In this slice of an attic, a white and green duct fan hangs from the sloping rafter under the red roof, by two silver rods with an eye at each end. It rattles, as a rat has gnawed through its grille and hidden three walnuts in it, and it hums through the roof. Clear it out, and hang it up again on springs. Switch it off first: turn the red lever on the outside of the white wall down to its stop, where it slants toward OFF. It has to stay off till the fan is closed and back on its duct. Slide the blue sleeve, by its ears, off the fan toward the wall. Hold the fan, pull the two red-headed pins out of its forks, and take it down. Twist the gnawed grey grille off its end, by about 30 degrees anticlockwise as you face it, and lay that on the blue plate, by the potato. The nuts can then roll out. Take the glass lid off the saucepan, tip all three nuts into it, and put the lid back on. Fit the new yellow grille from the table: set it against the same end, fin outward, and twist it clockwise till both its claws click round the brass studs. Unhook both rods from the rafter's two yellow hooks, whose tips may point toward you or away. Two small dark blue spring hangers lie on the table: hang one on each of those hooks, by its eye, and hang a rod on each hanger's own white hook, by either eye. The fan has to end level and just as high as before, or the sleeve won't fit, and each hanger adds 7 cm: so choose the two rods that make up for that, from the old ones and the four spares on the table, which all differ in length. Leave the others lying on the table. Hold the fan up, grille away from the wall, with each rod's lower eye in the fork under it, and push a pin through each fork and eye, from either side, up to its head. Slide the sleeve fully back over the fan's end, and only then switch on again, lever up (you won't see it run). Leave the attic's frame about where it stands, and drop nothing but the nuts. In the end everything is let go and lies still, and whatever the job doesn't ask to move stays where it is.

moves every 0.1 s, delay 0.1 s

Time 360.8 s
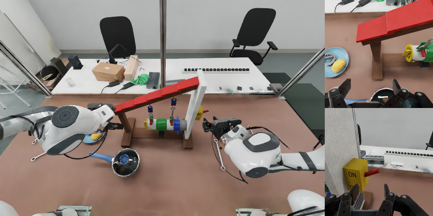C551 R568655353486540591599499516055e679579255 L430656339501591542600500496086e363561218

R511504483497502500530
R511503483497502500518
R511503483497502500506
R511503483497502500500
R510505486497502500500
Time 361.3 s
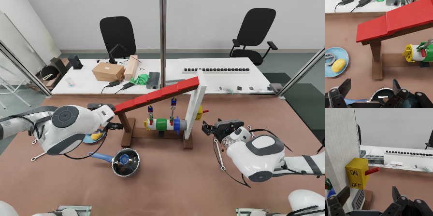C551 R569653349486540591599499515085e681580253 L430656339501591542600500496086e363561218

R510506489497501500500
R509507491497501500500
R509507492497502500500
R509507492497502501500
R509507492497502500500
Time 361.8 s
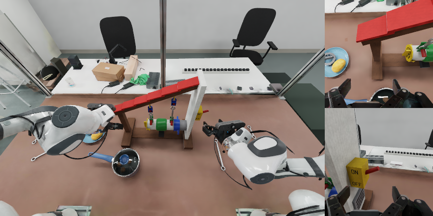C551 R569653348486540591599499515085e682581252 L430656339501591542600500496086e363561218

R509507492497501500500
R508507492
R508507493e510508498
R508507493497502501500
R508507492497502501500
R508508492497501501500
R508508492
R508508493497501501500
R507508493
R506507492
R506507492
R506507492
R506508492
R506508492
R506507493
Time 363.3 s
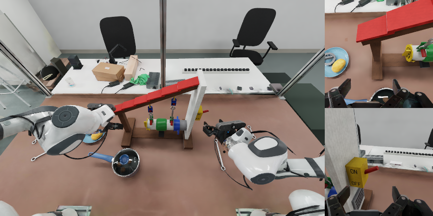C551 R570653348487540591599499515085e683581251 L430656339501591542600500496086e363561218

R506505495
R505505495
R505504496
R504504497
R504504497
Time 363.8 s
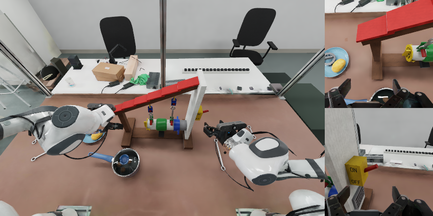C551 R571654347486541590599500515085e684582251 L430656339501591542600500496086e363561218

R503504497
